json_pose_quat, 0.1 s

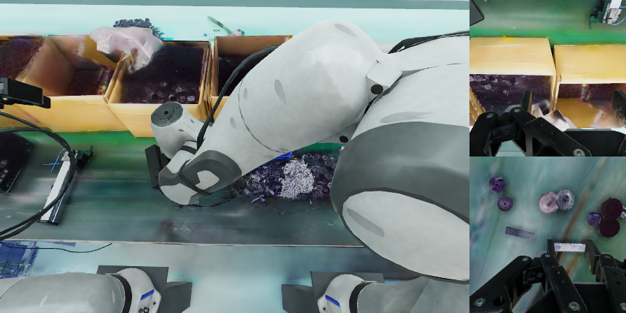R 350 159 15, 0 0 -100, 93 36 0, 37. L 346 427 380, 46 0 -89, -2 100 -1, 88. Camera 67 13 713, 46 1 -89, 3 -100 0
{"right": {"position": [0.350, 0.159, 0.015], "rotation": [0.001, 0.564, 0.826, 0.002], "gripper": 0.037}, "left": {"position": [0.346, 0.427, 0.380], "rotation": [0.235, -0.012, 0.972, -0.001], "gripper": 0.088}}

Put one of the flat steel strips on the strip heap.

{"right": {"position": [0.349, 0.158, 0.061], "rotation": [0.001, 0.564, 0.826, 0.000], "gripper": 0.000}}
